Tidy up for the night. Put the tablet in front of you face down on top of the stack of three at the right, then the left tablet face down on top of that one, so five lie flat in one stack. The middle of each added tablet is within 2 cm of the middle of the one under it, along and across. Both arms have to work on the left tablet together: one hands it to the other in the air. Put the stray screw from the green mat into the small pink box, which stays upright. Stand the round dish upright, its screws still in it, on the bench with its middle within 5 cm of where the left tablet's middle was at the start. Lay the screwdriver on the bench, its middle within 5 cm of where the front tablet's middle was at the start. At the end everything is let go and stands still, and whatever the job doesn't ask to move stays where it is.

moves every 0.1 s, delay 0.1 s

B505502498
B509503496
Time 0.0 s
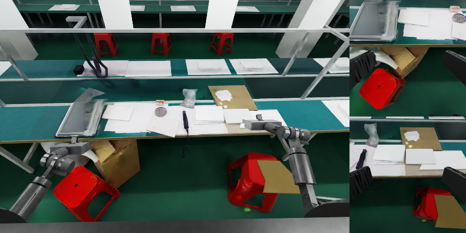C548 R624701420501565576600499500096e628667282 L362723394500568573600497502096e360670258 E500548

B514505494
B518507493
B520508492
B521509492
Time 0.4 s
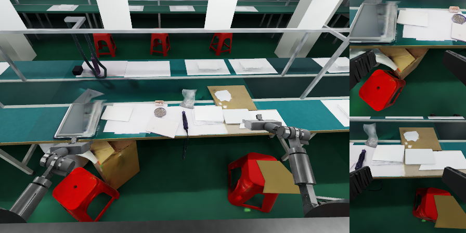C549 R625701422500565576600499501096e630667283 L363724394500568573600497503096e362670257 E500548

B521509492
B521510492
B521510491
B521510491
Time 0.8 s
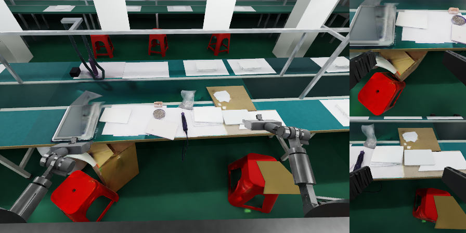C549 R626703424498565576600499504096e634669286 L365726390498568573600497505096e367672253 E500548

B521510491
B521509491
B521509492
B521509492
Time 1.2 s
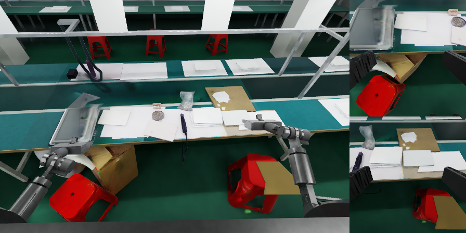C549 R626702423499565576600499502096e632668285 L364724394499568573600497504096e364671256 E500548

B521510492
B521510491
B521510491
B521510491
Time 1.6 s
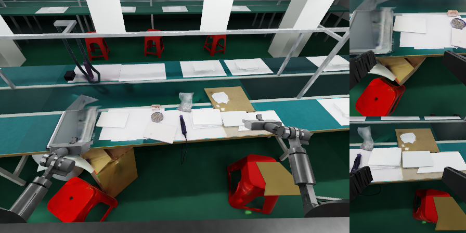C549 R628701423499565576600499502096e635667285 L366723393499568573600497504096e367670255 E500548

B521509491
B521509492
B521509492
B521510492
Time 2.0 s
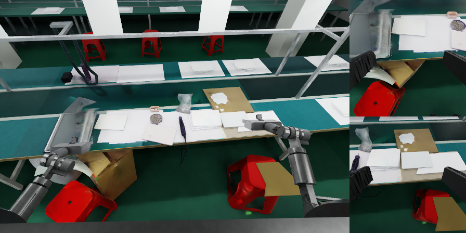C548 R628700420500565576600499502096e633666282 L366722391499568573600497504096e365669254 E500548

B521510492
B521510491
B521510491
B521510491
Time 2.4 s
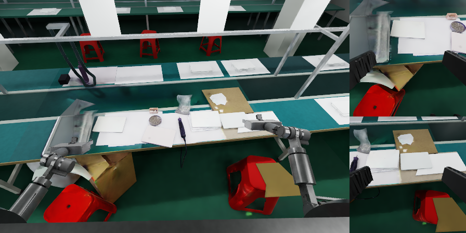C549 R626702422500565576600499501096e632668283 L364724394500568573600497503096e363671257 E500548

B521510491
B521510492
B521509492
B520509492
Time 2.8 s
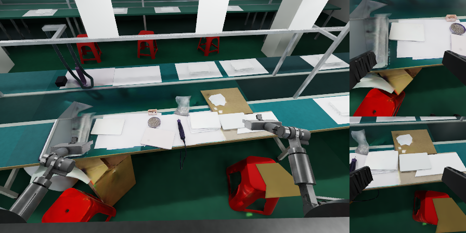C549 R625702422499565576600499502096e632668283 L364725392499568573600497504096e364671255 E500548

B520509491
B520510491
B521510491
B521510491
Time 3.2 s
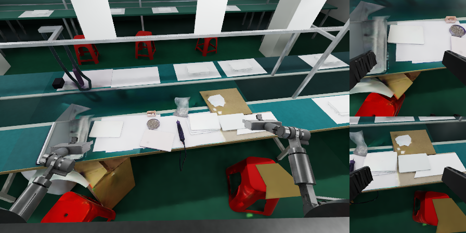C549 R624707421500565576600499502096e630672283 L362729392499568573600497504096e362676255 E500548

B521510492
B521510492
B521510491
B521510491
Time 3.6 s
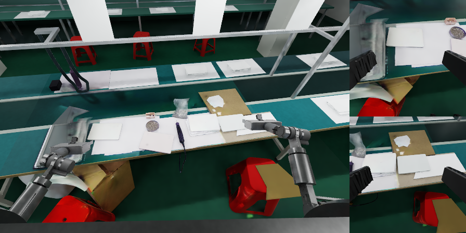C549 R625703422499565576600499502096e632668284 L363725391499568573600497504096e364672254 E500548

B521509491
B521509492
B521509492
B520510492
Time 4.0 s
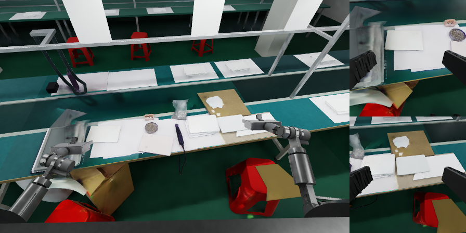C549 R625699421499565576600499503096e632665283 L363722389499568573600497505096e364668252 E500548

B520510491
B520510491
B521510491
B521510491
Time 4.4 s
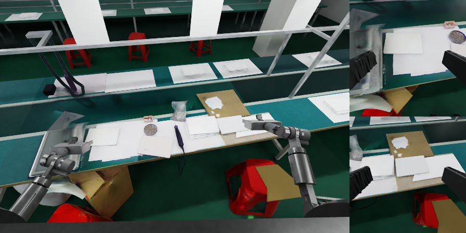C548 R625700422500565576600499501096e630666283 L363723394500568573600497503096e362669257 E500548

B521510492
B521510492
B521510492
B521510491
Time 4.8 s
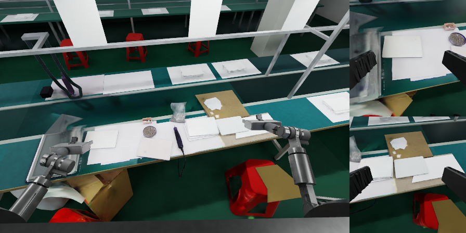C548 R627701422500565576600499502096e633666284 L365723393499568573600497504096e365670256 E500548

B520510491
B520510491
B520509491
B520509492
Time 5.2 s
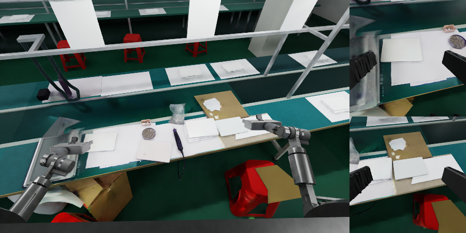C548 R628702424499565576600499502096e634667286 L366724395499568573600497504096e366671258 E500548

B521509492
B521510492
B521510491
B521510491
